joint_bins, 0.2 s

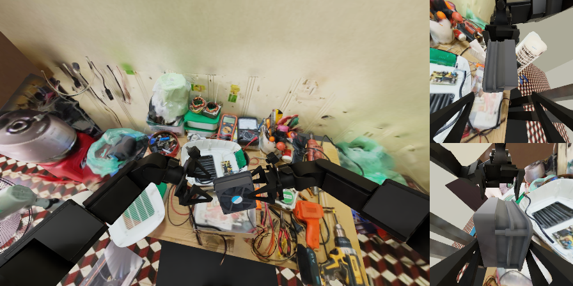R joints -19 38 55 -73 -54 66 12, 367 -90 202, -18 95 -24, 86 4 -51, 66. L joints 8 -27 -34 85 67 -54 -57, 365 41 222, -20 -88 -42, -85 -6 53, 100. Torso joints 60. Base. Camera 214 26 720, 53 -1 -85, 0 -100 1

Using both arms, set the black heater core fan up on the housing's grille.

127 127 132 128 106 120 143 65 130 121 129 130 135 126 127 255 128 128 128 128
